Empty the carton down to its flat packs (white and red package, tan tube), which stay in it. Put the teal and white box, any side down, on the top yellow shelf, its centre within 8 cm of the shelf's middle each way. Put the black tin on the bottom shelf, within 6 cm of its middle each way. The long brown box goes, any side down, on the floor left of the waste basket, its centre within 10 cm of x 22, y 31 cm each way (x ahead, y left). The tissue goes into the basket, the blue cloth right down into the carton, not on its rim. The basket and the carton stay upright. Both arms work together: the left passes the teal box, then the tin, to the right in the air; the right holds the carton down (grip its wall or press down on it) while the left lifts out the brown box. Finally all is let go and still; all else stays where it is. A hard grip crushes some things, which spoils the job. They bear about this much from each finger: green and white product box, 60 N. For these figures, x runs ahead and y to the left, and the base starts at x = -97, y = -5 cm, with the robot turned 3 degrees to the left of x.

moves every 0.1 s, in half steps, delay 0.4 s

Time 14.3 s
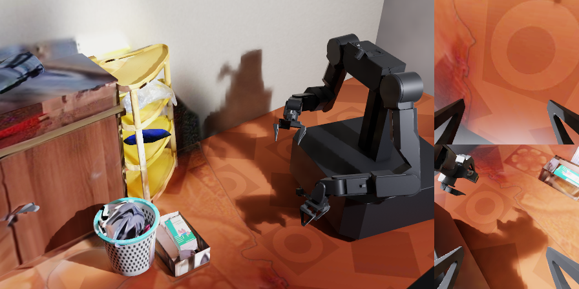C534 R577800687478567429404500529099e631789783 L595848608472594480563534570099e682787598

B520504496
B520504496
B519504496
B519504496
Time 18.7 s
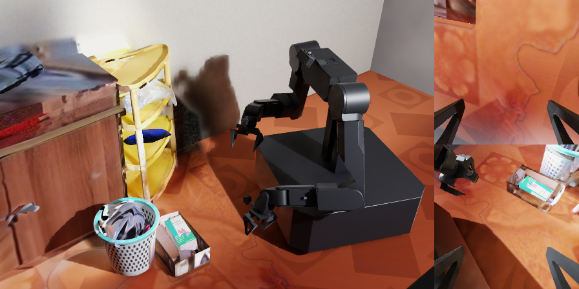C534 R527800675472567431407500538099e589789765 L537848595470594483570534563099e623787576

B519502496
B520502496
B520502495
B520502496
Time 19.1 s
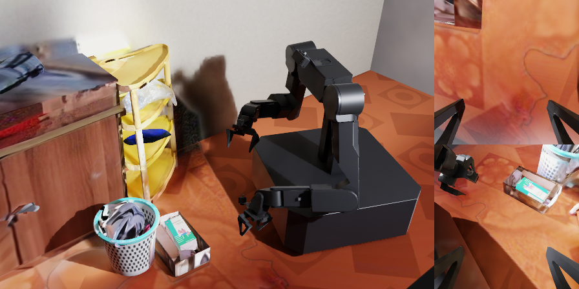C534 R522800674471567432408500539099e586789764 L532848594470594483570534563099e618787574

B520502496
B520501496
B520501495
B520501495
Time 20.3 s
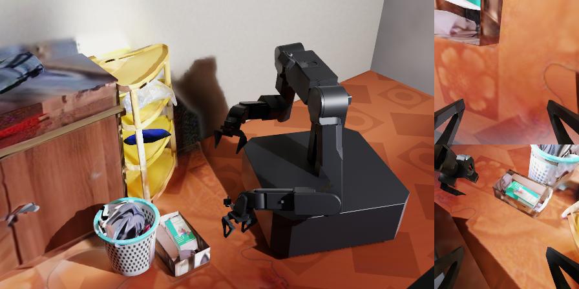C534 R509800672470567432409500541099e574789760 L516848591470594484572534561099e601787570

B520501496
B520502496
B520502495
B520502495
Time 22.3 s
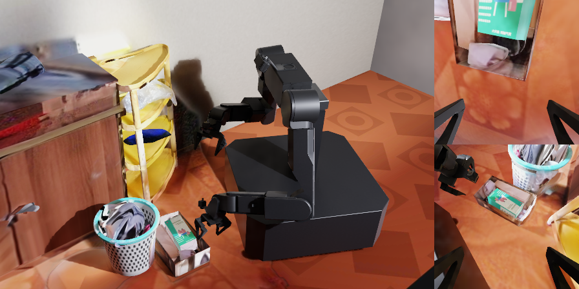C534 R485800669467567434411500545099e554789754 L489848588469594486574534558099e574787563

hold
hold
hold
L481520495
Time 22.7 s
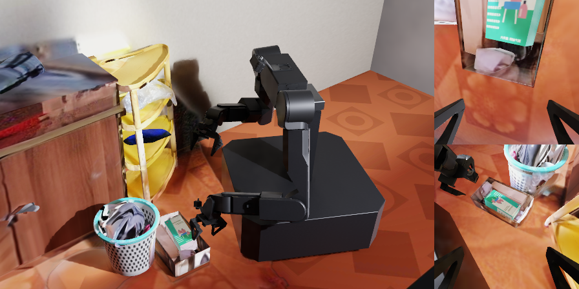C534 R482800668466567434411500545099e551789753 L485848587469594486575534558099e569787562

L459542489500502502500
L448554485
L468536499
L474542508
L466550507502502498500
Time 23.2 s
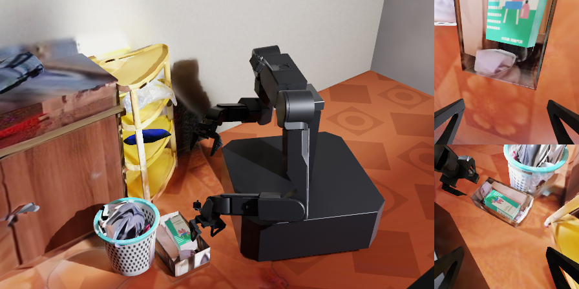C534 R481800668466567434411500545099e551789753 L483850586468594486575534557099e568787562

L463550504
L471542503
L483540507
L488536510
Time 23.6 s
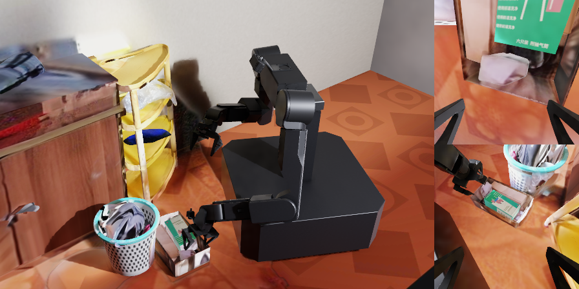C534 R481800668466567434411500545099e551789753 L476859582468593485575535556099e560786562

L490532509
L497522508
L501520506
L501522504
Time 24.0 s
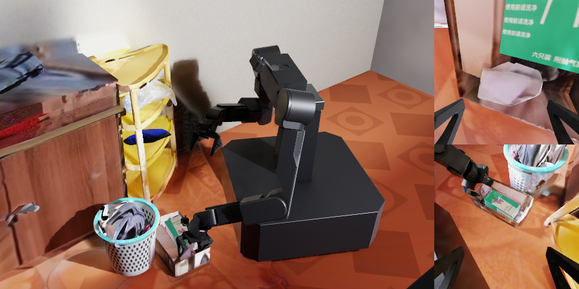C534 R481800668466567434411500545099e551789753 L471865581468594486575535556099e553787564

L502524502
L504526503
L504526501
L506524501
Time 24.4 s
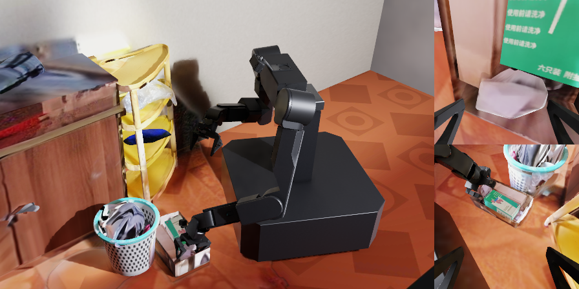C534 R481800668466567434411500545099e551789753 L469868581467593486575535557099e550787566

L508518499497502495495
L510514500496502497495
L508512501498500498491
L508510503498500498491
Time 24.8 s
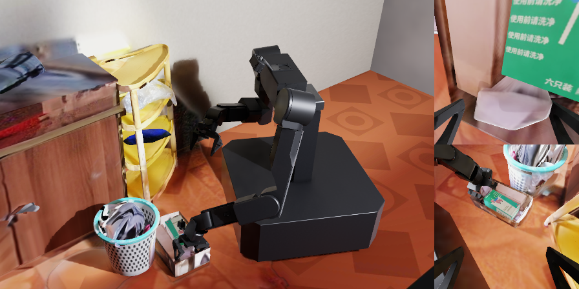C534 R481800668466567434411500546099e551789753 L467871582467593487575535556099e547787567

L508508503498500498491
L506508503500500498491
L505506505500500498491
L506506503500500498491
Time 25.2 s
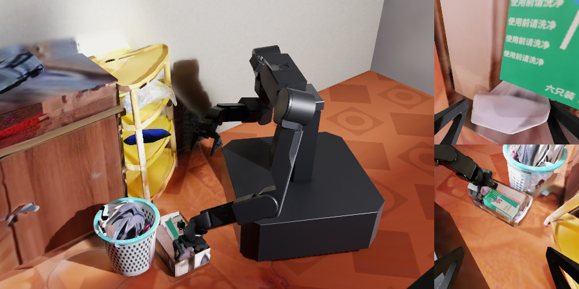C534 R481800669466567434411500546099e551789753 L466872582467593486575535555091e546787568

L504504503500500498491
L504502503500500498491
L502502502500500500491
L502502502500500500495
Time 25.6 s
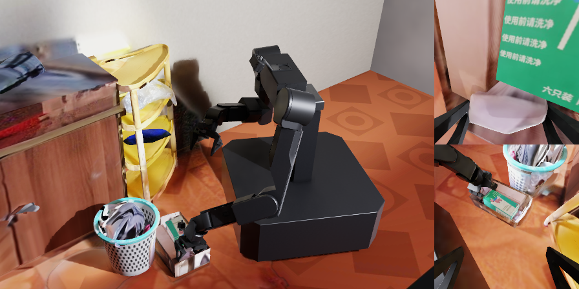C534 R481800669466567434411500546099e551789753 L467872582467593486576535555079e546787568

L502502502500500500495
L502502502500500500495
L502502502500500500505
hold
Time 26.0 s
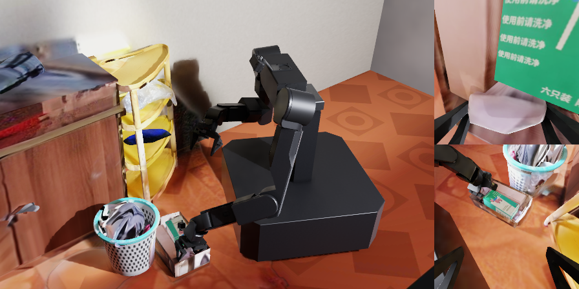C534 R481800669466567434411500546099e551789753 L467873582467593486576535555077e546787568

L504502503
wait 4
L511472506
L521444509
L518414513505502505500
L500386500502500511500
L483366495500500512500
L480364499500502512500
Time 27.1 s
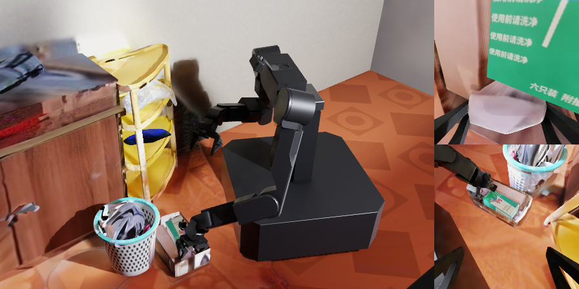C534 R481800669466567434411500546099e551789753 L471872583471594484577533555077e548787568

L460360496500502514500
L448360494502502512500
L435362488500502512500
L418352481500500514500
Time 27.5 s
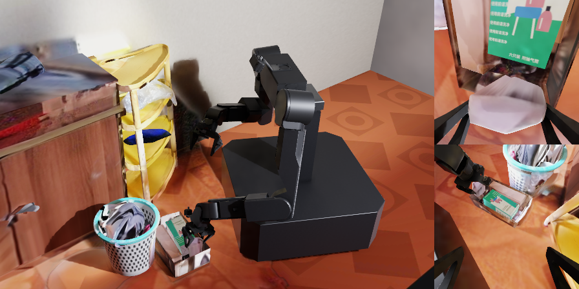C534 R481800669466567434411500546099e551789753 L476855586473595485577530555077e557787564

L418360483500498514500
L422372483498496514500
L424398494502488512500
L421418500504480515500e433476501
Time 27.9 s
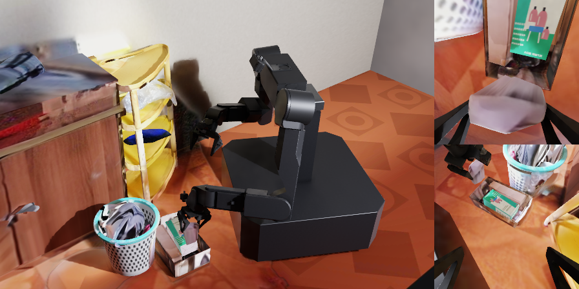C534 R481800669466567434411500546099e551789753 L471834586474596486578529555077e554785562

L421450510506472511500e435482512
L426472504503468509500
L427482511505466507500
L427482513507466507500
